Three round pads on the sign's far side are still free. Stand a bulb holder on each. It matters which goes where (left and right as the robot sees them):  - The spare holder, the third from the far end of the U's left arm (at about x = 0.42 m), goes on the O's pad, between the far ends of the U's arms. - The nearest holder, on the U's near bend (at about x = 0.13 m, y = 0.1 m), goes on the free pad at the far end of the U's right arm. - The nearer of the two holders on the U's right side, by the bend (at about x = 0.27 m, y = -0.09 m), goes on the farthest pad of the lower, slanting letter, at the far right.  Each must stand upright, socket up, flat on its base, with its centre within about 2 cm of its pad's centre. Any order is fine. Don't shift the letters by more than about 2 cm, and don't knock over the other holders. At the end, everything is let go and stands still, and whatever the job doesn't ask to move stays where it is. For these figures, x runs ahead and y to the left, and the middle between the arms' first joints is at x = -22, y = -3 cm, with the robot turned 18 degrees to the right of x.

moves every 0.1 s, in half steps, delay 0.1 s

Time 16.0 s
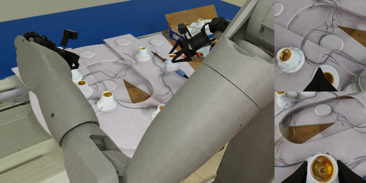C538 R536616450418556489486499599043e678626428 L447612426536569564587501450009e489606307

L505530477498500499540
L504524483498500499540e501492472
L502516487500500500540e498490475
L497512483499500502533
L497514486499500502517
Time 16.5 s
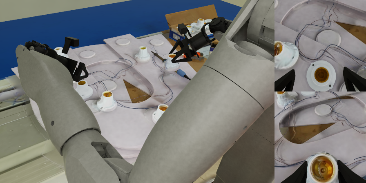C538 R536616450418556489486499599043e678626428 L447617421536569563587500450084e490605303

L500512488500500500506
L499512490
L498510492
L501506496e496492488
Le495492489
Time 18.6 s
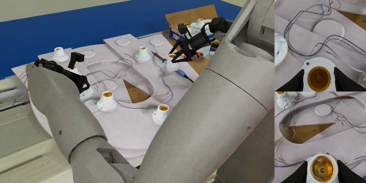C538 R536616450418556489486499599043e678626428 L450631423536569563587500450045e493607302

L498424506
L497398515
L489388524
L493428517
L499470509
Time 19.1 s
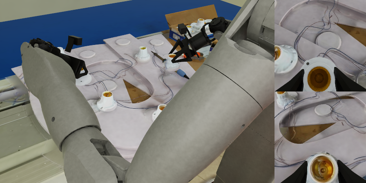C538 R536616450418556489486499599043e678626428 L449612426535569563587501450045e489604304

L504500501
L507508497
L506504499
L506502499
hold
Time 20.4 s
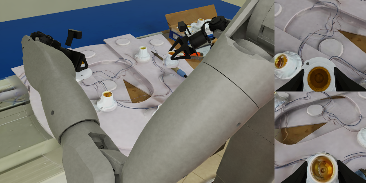C538 R536616459417555497495499600043e676626427 L450612432535568564589498454045e487605309

R493512565500522500490 L484486557502488504490
R494510568500522500490e480504501 L482486560502488504490
R493512569498522499490e480502506 L488490562501488503490
R493510569498520499490 L488492562501488503490
R496504576502522501490 L485490559501488503490
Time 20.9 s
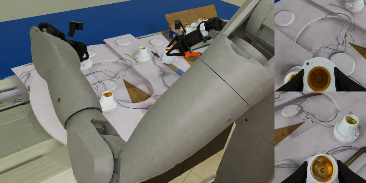C538 R535620477418556513516500599043e670629425 L447611447527568568593499464045e487607322

R492504574502522501490 L485494559501488503490
R491508568500522500490 L485498562499488504490
R489508567500520500490 L488500559501488503490
R492504571499520502490e467500510 L490504558501488503490
R492504574499522502490e467498514 L488510559501488503490
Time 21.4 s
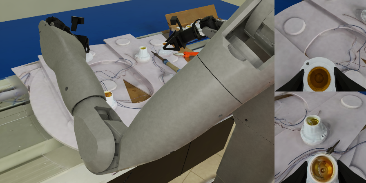C538 R533622494422556528534500594043e662630425 L445612461519568571596500474045e489609335

R495504573500520500490 L487512556499490502490e519512563
R494504575502522501490 L489514557499488502490e523512563
R489504572502522501490 L494518561502488501490
R488506569502522501490 L490516556501488503490
R488504566499522502490 L489520553499488502490
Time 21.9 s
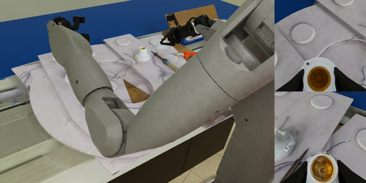C538 R532625513429556543551500586043e652630427 L443617474512568572599500483045e493611348

R492502567501522503490e461494515 L490518551499488502490
R492500557502518501490e471492519 L492514545501490503490
R490498541500510500490 L496512536501494503490
R499498542500510500490 L492508526501494503490
R500500536502510501490 L491506521498494503490e518504531
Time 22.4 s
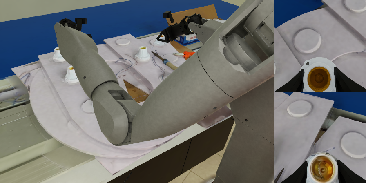C538 R532626525435556552562500578043e645629428 L442622483507568573600500490045e497612357

R494500524502508501490 L492504519e516502530
R492500516500506500490 L498502518502498501490
R495498516e499494516 L494500513
R500496519502506501490e506492520 L489500510501496503490
R497496519 L489500510499494504490
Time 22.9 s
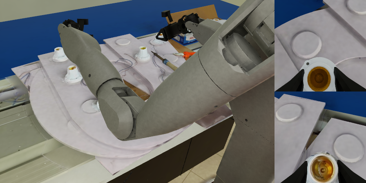C538 R529626528436555554565502576043e642628430 L442624486506568573600499492045e500612361

R505500525503506499490 L491498511
R503500517 L496500509
R501496510 L492496504
R499496504 L491496499
R499496504 L491498499
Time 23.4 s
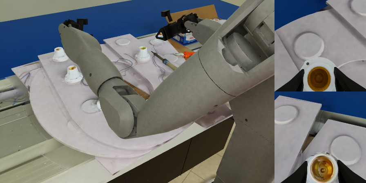C538 R530627530438555555567501574043e642628431 L442624487506568573600499493045e500612362

R499496504 L493498500e504500508
R501496503 L494496501
R501496503 L499496502
hold
hold
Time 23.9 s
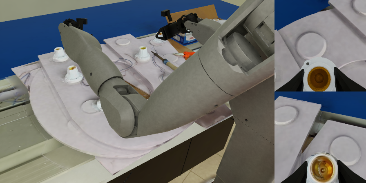C538 R530626531438555556567501574043e642627433 L441623487504569573600501493045e501611365

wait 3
R499506531 L493504529
R498512558 L490510558
R498510558 L491504561
R501506560 L499498564
R498510554 L495502559
R498508544e504478541 L493506543
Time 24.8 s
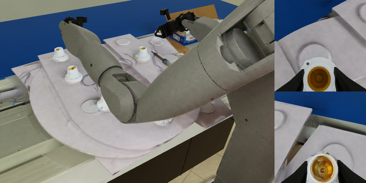C538 R529629544438555556567501574043e640624439 L438626500504568573600500494045e501607374

R500514533e509482534 L499510535
R501520527 L497516529e513486535
R504520527 L496520524e514488533
R501518517 L505514522
R497514508 L505512515
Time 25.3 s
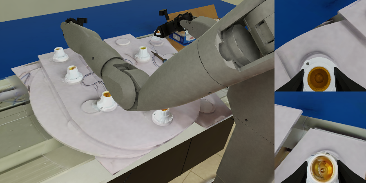C538 R529633551438555556568501574043e640620445 L438630506505569572600500493045e502603382

R498514503 L499510509
R499516502e511494509 L497514505
R500518500e512494510 L498516503
R504518505 L499516504
R506510509 L499510504
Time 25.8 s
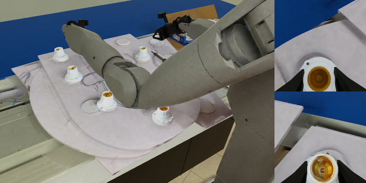C538 R528636551437554556567501574043e641619447 L437633508505569573600501493045e503602384

R502506504
R501506498
R501506498
R501506498
R501506498
R501506498
R503504499
R503504499
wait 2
R500500500500500500524 L500500500500500500523
R500500500500500500524 L500500500500500500523
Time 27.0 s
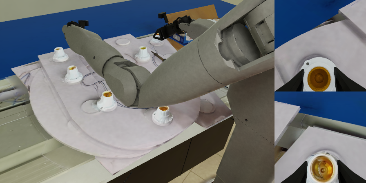C538 R529636552438554556567501574053e641619447 L437633508504568573600501493054e503602384

R500500500500500500521 L500500500500500500521
R500498500500500500505 L502498501500500500505
hold
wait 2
R512466486500500500509 L499466480500500500508
R528430473500500500509 L496432462500500500508
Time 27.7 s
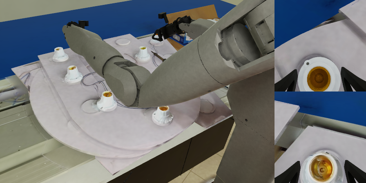C538 R530636551439556556567500574069e642620447 L438632508505569573600500493069e503603383

R525426459502496501511 L491428444502502501513
R517450452502492501507 L480448432502500501509
R511468447500490500500 L483466434500500500505
R507492435498484499500e557498504 L490486431501504498506
R502500427498478499500e567492511 L493490426501506498506
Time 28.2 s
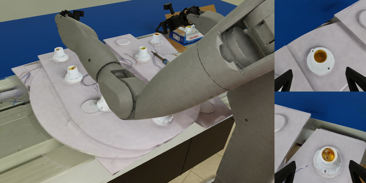C538 R533623539434555551562501579079e651621445 L436618494505568573600502492083e499607372

R506500432501478498500 L493492424502506497500e499526447
R509492439503482499506 L487494422503504499505e501524448
R501494429501480498506 L487494425503504499500
R496498423500478500500e554484512 L498496430501506498500
R497500424500478500500e556480517 L495494427503506499500
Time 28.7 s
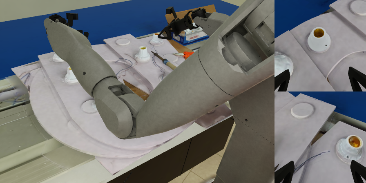C538 R532622520425555537545501589084e663619447 L434615477510566574599500487089e498611359

R504496431503478499500 L488490423503506499500
R507488442503482499500 L492490425503506499500
R500492431500480500505 L492490425503506499500e501512451
R497494424500478500505e540476519 L495490427504506498500e505512453
R498500422500476500500e541470525 L494494429503504499500
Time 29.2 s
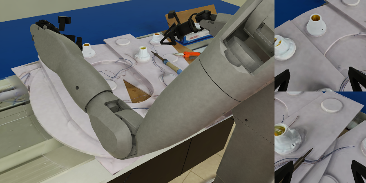C538 R532622502420556523528500596088e674615449 L431611458513563577599500483089e496614345

R499496428503476499500 L497496428501506498500
R503484445504482501500 L496492426502508497500
R497484436503480502500 L491488427503506499500
R494490425502478501500e521478519 L491488430503506499500
R494494425500480500500e519476522 L498490434503506499500
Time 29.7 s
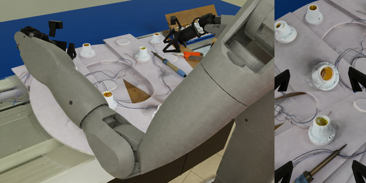C538 R532622483418556507509500600088e680611453 L429609441517562577598501478089e496615334

R497488431500480500500 L498492437504506498500
R499482440503480502500 L500494457
R496488433502478501500 L501498477
R494492425500478500500 L505496489e490490475
R495492427502480501500 L508494496e489490476
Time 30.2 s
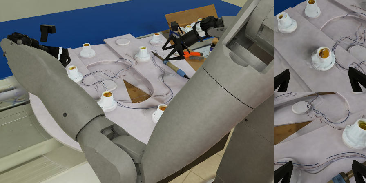C538 R531621463418557490488501599088e683607456 L429607432519560577597501476089e495614326

R495488427501480503500e501482520 L502500494
R496490430501480503500e499480523
R498488434502480501500
R494484436503480502500
R494486429501480503500 Le490492486
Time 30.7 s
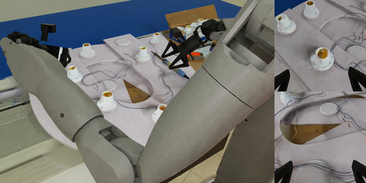C538 R531620447421557478473500596088e682605459 L428607431519561577597501476089e494613323

R494490425499478502500 Le488490485
R493490426502478501500e479490517 L499502497
R491486427501478503500e474490521 L498498499
R491480430501476503500
R493484431501478503500
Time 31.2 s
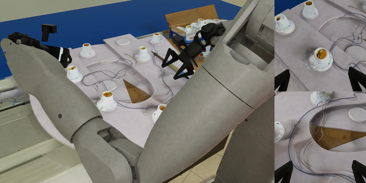C538 R531620427428557461453501588088e677604462 L429607431519561577597501475089e494613322

R492488428501478503500
R493488424501478503500
R493488424501478503500
R492486425501478503500 Le492494490
R492486432501478503500e457494515 Le492492490
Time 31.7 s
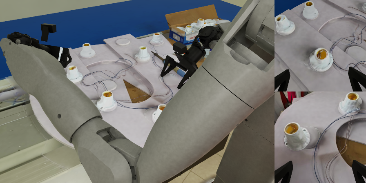C538 R531619408436557448437501578088e670604464 L429606432519560578597501475089e493612321

R493488441502482501500e460492517
R495488453502486501500
R494488462501488503500
R496492469499490502500
R496496476500494500500
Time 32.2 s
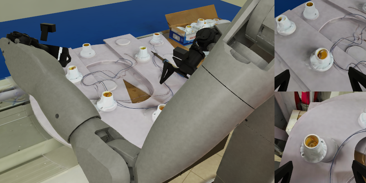C538 R530618398442557442429500571088e663603466 L428606431519560577597501475089e493612320

R498494482500496500500
R498496482500494500500e484488513
R498498482499494502500e485486516
R494494487501496503500
R492490490501496503500
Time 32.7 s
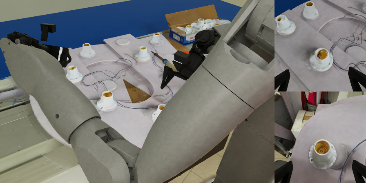C538 R530617394444557439426500568088e660602467 L429607431519560577597501475089e493612320

R497494486
R499496490
R499498494e494494506
hold
hold
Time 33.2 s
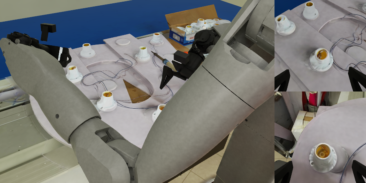C538 R530618392446557438425501567088e658602468 L429607431519560577597501475089e493612320

R497496501
R498496499
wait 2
R488514490502500501493
R474530481502500501493
R469548467500498500484
R468556465498498499488
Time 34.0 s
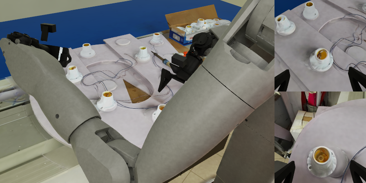C538 R526621389445557439425499566075e655603467 L429607431519560577597501475089e493612320

R476548470498500499494
R485536478
R488526485
R494516491500500500460
R497508498501500498460
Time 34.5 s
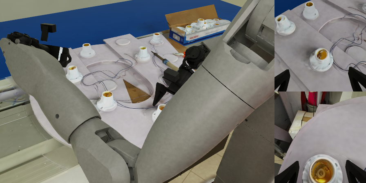C538 R522630385445557439425499567048e651607463 L429607431519560577597501475089e493612320

R501504496500500500460e497496505
R501502496500500500460
R504504498501498498460
R503504499499498497460
R501468503
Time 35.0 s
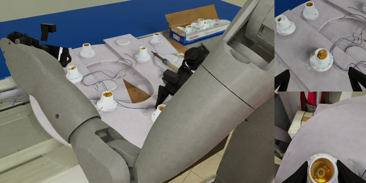C538 R522630384445557438425500566042e650606465 L429607431519560577597501475089e493612320

R498430506
R495418516
R492420516
R496460509
R502486501
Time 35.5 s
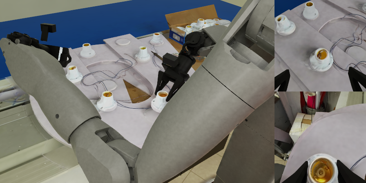C538 R521615389445557439425499567042e648603467 L429607431519560577597501475089e493612320

hold
R502500497
hold
R501498496
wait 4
R493496529500510500490
R483492558500520500490
R482492564502522501490
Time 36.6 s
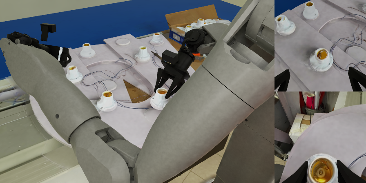C538 R518613394440556443430499572042e649603468 L429607431519560577597501475089e493612320

R485498567501522498490
R485498567499522497490e519488510
R483498570500522500490e517486514
R481494576503522499490
R477490583502524501490
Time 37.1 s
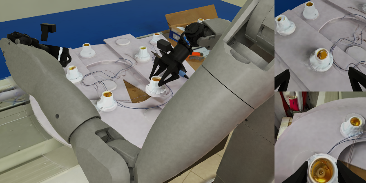C538 R515612408432556453443500582042e652602468 L429607431519560577597501475089e493612320

R481494573500524500490
R483498570498524499490e509490508
R486502569499524497490e507486512
R483498573501522498490
R478486581503524502490
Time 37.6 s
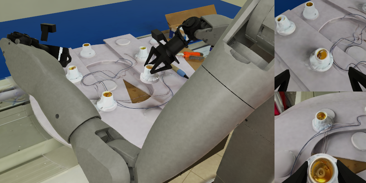C538 R509609427423556470463500593042e654601469 L429607431519560577597501475089e493612320

R480492578500526500490
R483496570499526497490e497492508
R482502567499526497490e496488509
R481496569500526500490
R478486577503526502490
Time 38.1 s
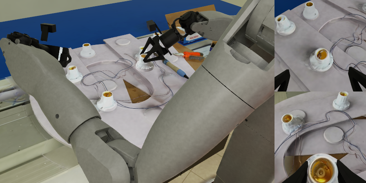C538 R505608444419557487484500599042e654600470 L429607431519560577597501475089e493612320

R481494569500522500490e491488511
R480502559498520499490e487482516
R482498564500518500490
R478484581503520502490
R477488578502518501490
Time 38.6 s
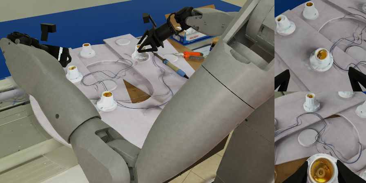C538 R501607462418557502503500600042e651598472 L429607431519560577597501475089e493612320

R478496569500518500490e484474521
R478500569500520500490e483472522
R479492579502522501490
R479490587503524502490
R478504577502524501490
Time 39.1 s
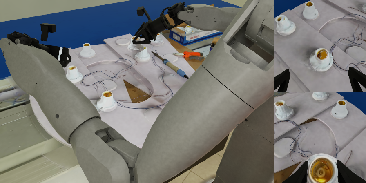C538 R496607482420557519523499597042e646595474 L429607431519560577597501475089e493612320

R477514564499524502490e472492503
R478514562499522502490e472490506
R478512569500522500490
R480506582502526501490
R477514571502522501490
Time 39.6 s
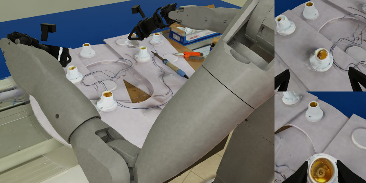C538 R492611498425557534541499591042e640595473 L429607431519560577597501475089e493612320

R477518557499518502490
R482518550499518502490
R486514546502516501490e476492501
R489510536502512501490e481490504
R490506529500510500490
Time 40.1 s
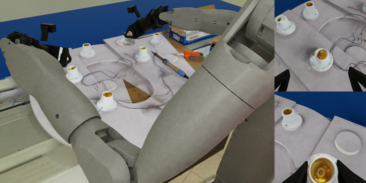C538 R488617509431558544553500585042e634595472 L429607431519560577597501475089e493612320

R492498526500508500490
R492498519502506501490
R493500517
R495502518500506500490
R497502519500506500490
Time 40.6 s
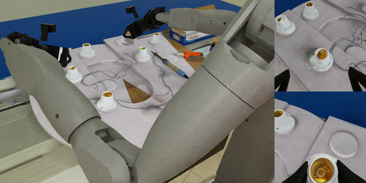C538 R487618513433558546557500582042e631595472 L429607431519560577597501475089e493612320

R493500517502506501490
R495500516
R496498509
R498496506
R498496506
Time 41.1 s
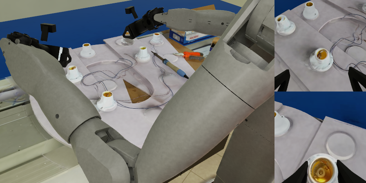C538 R487619515434558548559500581042e630595472 L429607431519560577597501475089e493612320

R498496506
R498494506
R499496502
hold
hold
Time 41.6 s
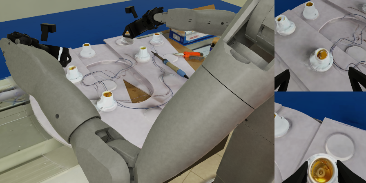C538 R487618516434557549559500581042e628594472 L429607431519560577597501475089e493612320

hold
R490504529
R482510557
R484506561
R485502559
R483508551
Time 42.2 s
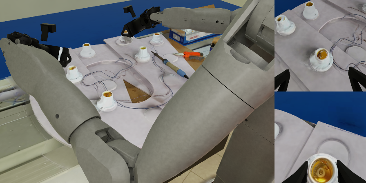C538 R484620527434557549559500580042e625592473 L429607431519560577597501475089e493612320

R482506534
R490512529
R492520526
R493520522e482502491
R496516517e485504490
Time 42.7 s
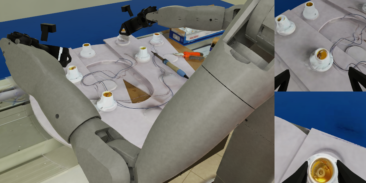C538 R481623535434557549559499581042e620589473 L429607431519560577597501475089e493612320

R496516507
R497520501
R499520502
R501520503
R501520503
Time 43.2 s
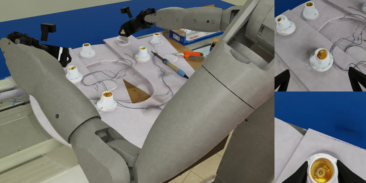C538 R480626536434556549559499581042e618589472 L429607431519560577597501475089e493612320

R500516500
R500510500
R499504497
R501504498
R501504498
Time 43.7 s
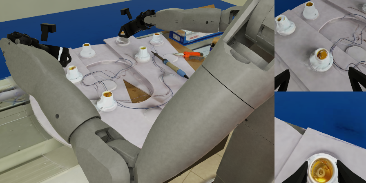C538 R480627537434556549559499581042e617590471 L429607431519560577597501475089e493612320

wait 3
R500502500500502500525
R500502500500502500525
R500502500499500502523
R500500500497500501506
hold
hold
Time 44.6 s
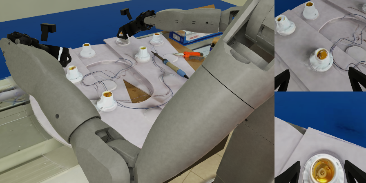C538 R479627536433556549559500580065e618590472 L429607431519560577597501475089e493612320

hold
R509482494500500500507
R518462488500500500507
R524434475500498500514
R534418477500500500512
R535424483502500501514
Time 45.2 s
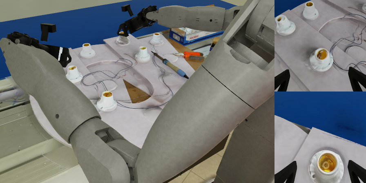C538 R484615531434557549560500580083e623590473 L429607431519560577597501475089e493612320

R530438484502500501508
R517468489500498500505
R504492493
R501504498
R501504498
